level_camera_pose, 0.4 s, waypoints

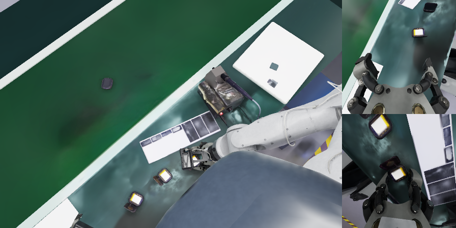R 89 1001 179, -50 86 -6, -12 0 99, 50. L -234 949 -34, 26 57 78, 90 15 -41, 120. Camera 1017, 0 94 34, 100 0 0
R522750295450586494488500599050 L442737241526557578590515459120

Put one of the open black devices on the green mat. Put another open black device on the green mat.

R522750294450587494488500599078 L442737241526558577590515459120
